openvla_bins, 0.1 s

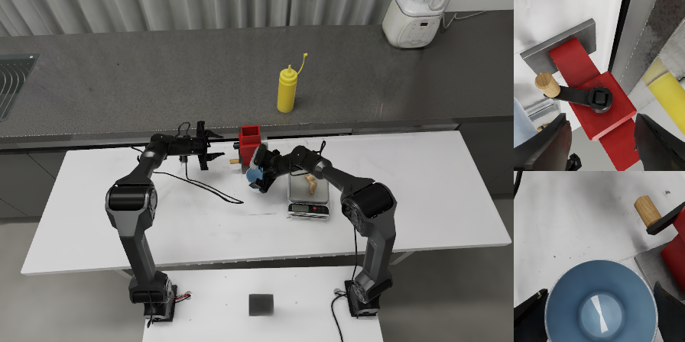R -2 15 1032, -61 24 76, 28 -82 49, 74. L -126 -88 1041, 73 -6 68, -7 -100 -1, 47. Camera 983, -1 -53 -85

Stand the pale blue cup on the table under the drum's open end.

135 123 132 129 128 130 164 128 128 128 128 128 128 124
